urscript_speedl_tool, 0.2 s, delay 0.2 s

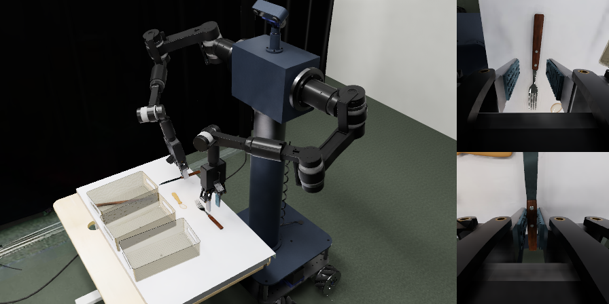R -193 1216 1604, 20 97 11, -49 0 87, 13. L -61 1208 1386, -2 100 0, -79 -2 -61, 37. Base. Camera 1280, 0 56 83, 100 0 0

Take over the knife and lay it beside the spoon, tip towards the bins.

speedl(in_tool([0.012, -0.006, 0.082, 0.00, 0.00, 0.01]), a=5) # right
rq_move(255) # right
speedl(in_tool([0.000, 0.000, 0.000, 0.00, 0.00, 0.00]), a=5) # left
rq_move(139) # left
set_base([0.000, 0.000, 0.00])
